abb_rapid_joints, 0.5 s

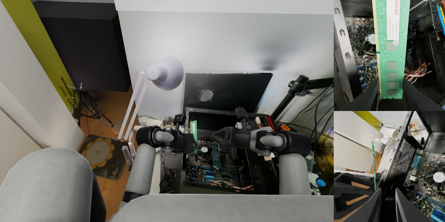R joints 27 9 14 -141 19 79 -38, 441 -123 276, 52 66 -54, 27 -73 -63, 18. L joints 22 4 -16 -127 25 77 -2, 425 -36 230, 32 -64 -70, -30 -77 56, 29. Torso joints 708. Base. Camera 66 60 803, 69 1 -72, 1 -100 0
T_ROB_R: MoveAbsJ [27.1,9.4,13.9,-141.1,19.1,79.2,-37.5], vmax, fine, tool0;
T_ROB_R: g_MoveTo 18.1;
T_ROB_L: MoveAbsJ [21.9,3.8,-15.7,-126.6,25.5,77.4,-2.3], vmax, fine, tool0;
T_ROB_L: g_MoveTo 28.7;
Set_torso [707.5];
Set_base [0.0,0.0,0.0];

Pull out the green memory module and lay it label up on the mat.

T_ROB_R: MoveAbsJ [27.1,11.8,14.7,-140.9,26.0,79.1,-33.0], vmax, fine, tool0;
T_ROB_R: g_MoveTo 19.7;
T_ROB_L: MoveAbsJ [24.8,8.5,-10.3,-133.9,23.5,82.0,9.1], vmax, fine, tool0;
T_ROB_L: g_MoveTo 14.9;
Set_base [-0.2,-0.1,0.0];
